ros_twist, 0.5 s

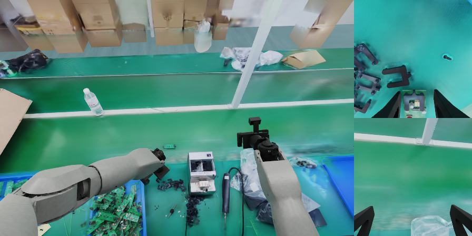R 598 -291 261, 78 -6 -63, 2 -99 13, 89. L 497 149 14, -1 0 -100, 71 70 0, 38. Base. Camera 163 63 979, 60 -2 -80, -2 -100 0

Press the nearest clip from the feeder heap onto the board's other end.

right_twist: {linear: {x: 0.000, y: 0.000, z: 0.000}, angular: {x: 0.00, y: 0.00, z: 0.00}}
right_gripper: {position: 0.089}
left_twist: {linear: {x: -0.011, y: -0.020, z: 0.015}, angular: {x: 0.00, y: 0.00, z: -0.04}}
left_gripper: {position: 0.040}
cmd_vel: {linear: {x: 0.000, y: 0.000}, angular: {z: 0.000}}
